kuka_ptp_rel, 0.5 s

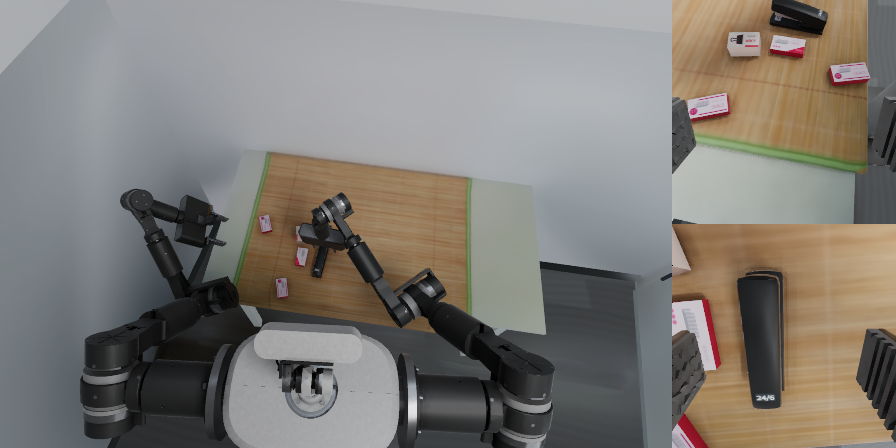R joints -51 112 59 -68 -3 105 47, 513 19 114, 15 -3 -99, -18 -98 0, 65. L joints -122 -99 71 -109 -40 134 66, 498 345 220, 7 -70 -71, -100 -9 0, 80. Camera -83 -45 1383, 47 2 -88, 5 -100 0

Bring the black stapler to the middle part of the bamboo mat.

R: PTP_REL {A1 -0.19, A2 0.22, A3 -1.29, A4 12.52, A5 5.01, A6 -8.91, A7 1.83}
R: GRIP(52.8)
